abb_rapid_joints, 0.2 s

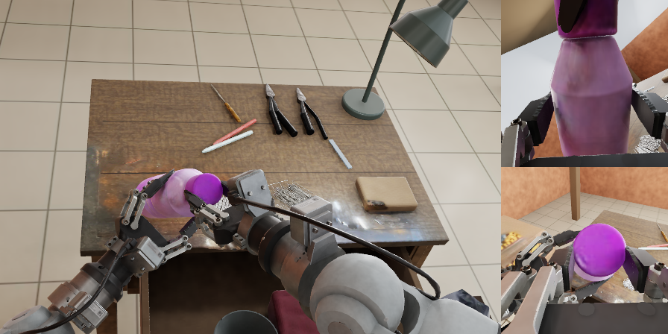R joints 22 44 -54 116 93 -21 25, 556 85 220, 66 67 -35, 72 -69 4, 46. L joints 48 -46 5 -107 -1 -8 -17, 594 113 170, 86 -42 29, -18 -78 -60, 70. Camera -3 1 817, 72 3 -69, 18 -97 15
T_ROB_R: MoveAbsJ [22.2,44.0,-53.8,116.3,92.6,-21.3,24.9], vmax, fine, tool0;
T_ROB_R: g_MoveTo 45.9;
T_ROB_L: MoveAbsJ [48.2,-45.9,4.9,-106.9,-1.1,-8.1,-17.4], vmax, fine, tool0;
T_ROB_L: g_MoveTo 69.7;

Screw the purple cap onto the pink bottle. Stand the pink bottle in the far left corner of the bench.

T_ROB_R: MoveAbsJ [22.0,43.9,-53.8,116.4,92.2,-20.8,24.8], vmax, fine, tool0;
T_ROB_R: g_MoveTo 71.9;
T_ROB_L: g_MoveTo 28.9;
